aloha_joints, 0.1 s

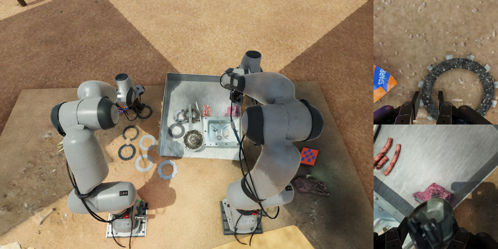R joints 5 14 -9 -119 3 133 -44, 578 -347 163, 0 0 -100, 61 -79 0, 65. L joints 5 34 -4 -114 4 148 9, 603 309 9, 0 -1 -100, -20 -98 1, 31. Camera -93 -31 1139, 46 0 -89, -3 -100 -1
[0.081, 0.592, -0.068, -1.995, 0.070, 2.576, 0.153, 0.35, 0.083, 0.248, -0.159, -2.079, 0.048, 2.319, -0.767, 0.73]

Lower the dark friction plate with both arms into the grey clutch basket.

[0.080, 0.594, -0.068, -1.994, 0.071, 2.576, 0.156, 0.01, 0.137, 0.361, -0.140, -1.916, 0.061, 2.270, -0.574, 0.28]
